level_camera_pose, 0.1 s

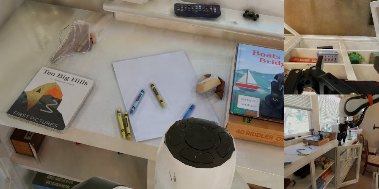R 61 658 232, 0 100 3, -97 -1 25, 87. Camera 761, 0 75 66, 100 0 0
R515664308500600503403499525087

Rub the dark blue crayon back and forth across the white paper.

R516664310501600504403500526048
